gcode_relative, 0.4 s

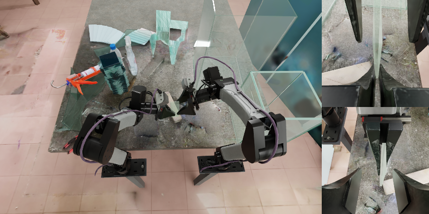R 219 -37 189, -6 94 -33, 100 4 -8, 53. L 225 -13 123, 2 -98 -21, -100 -3 6, 5. Camera -169 43 868, 50 0 -87, -4 -100 -2

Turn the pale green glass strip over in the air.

T1 G91 G1 X-0.3 Y9.0 Z-3.3 A0.2 B0.4 C0.0 S53.8
T2 G91 G1 X0.0 Y0.0 Z0.0 A0.0 B0.2 C0.0 S0.0
